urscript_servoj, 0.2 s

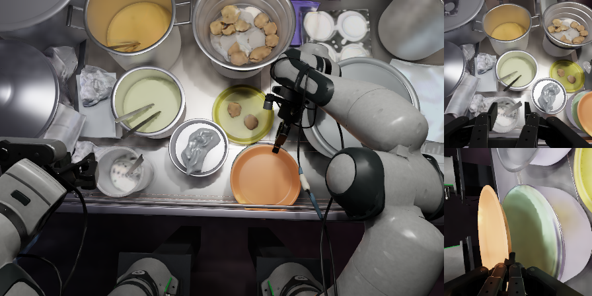R joints -18 65 19 -80 -3 84 -70, 430 -181 166, -83 25 -49, 46 -18 -87, 3. L joints 14 -65 -2 -163 -9 126 17, 345 274 593, 48 1 -88, -2 -100 -3, 44. Camera 307 -11 1113, 13 2 -99, 3 -100 -1
servoj([-0.3190, 1.1376, 0.3379, -1.3992, -0.0477, 1.4648, -1.2165]) # right
rq_move(247) # right
servoj([0.2510, -1.1289, -0.0418, -2.8468, -0.1580, 2.2007, 0.3011]) # left
rq_move(129) # left

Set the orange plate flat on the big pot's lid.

servoj([-0.3196, 1.1379, 0.3397, -1.4052, -0.0496, 1.4666, -1.2146]) # right
rq_move(254) # right
rq_move(128) # left
